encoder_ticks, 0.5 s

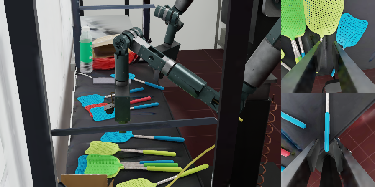R joints -63 64 35 -122 24 117 105, 302 -254 58, 19 -17 -97, -70 -72 -1, 25. L joints -115 -100 122 -90 -10 114 -33, 496 208 85, 0 -8 -100, -6 -99 8, 17. Camera 559 1179 658, -11 -90 -42, -99 12 0
1334,2781,2447,661,2326,3376,3248,25,739,909,3432,1019,1938,3343,1669,17

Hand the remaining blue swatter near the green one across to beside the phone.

1334,2781,2447,661,2326,3376,3248,24,827,929,3343,952,2049,3356,1828,15
